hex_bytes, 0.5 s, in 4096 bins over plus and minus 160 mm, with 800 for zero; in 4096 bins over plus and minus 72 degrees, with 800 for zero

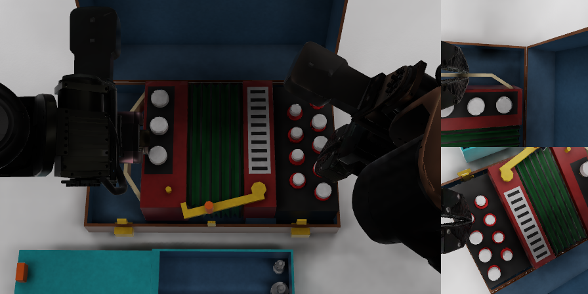R 123 782 279, -27 95 14, 42 -1 91, 0. L -131 788 306, 1 95 31, 100 -1 1, 5. Camera 861, -1 93 36, 100 1 0

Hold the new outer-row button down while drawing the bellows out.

800800800800800800FFF7F976B7FE800800800FFF
